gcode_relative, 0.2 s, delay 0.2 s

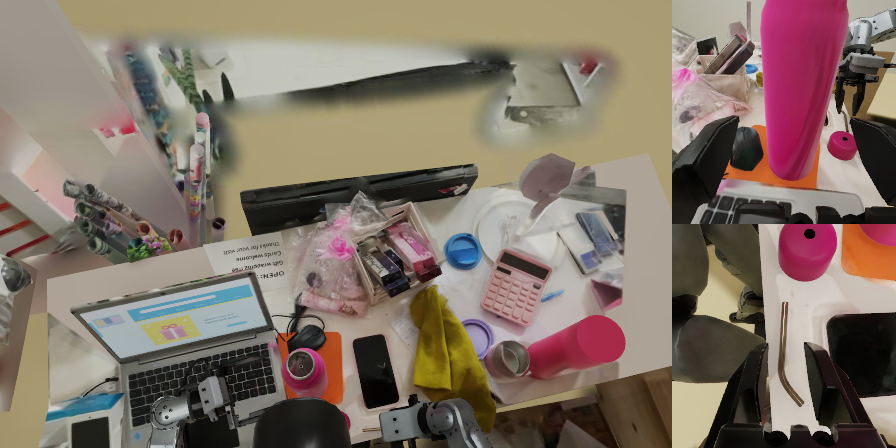R 90 -126 26, -2 62 -79, 100 4 1, 26. L 177 92 146, 22 -97 -10, -98 -22 1, 82. Camera 67 -31 1123, 39 -3 -92, -9 -100 -1

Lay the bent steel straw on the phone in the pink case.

T1 G91 G1 X-0.4 Y0.2 Z-3.2 A0.0 B0.0 C0.0 S25.4
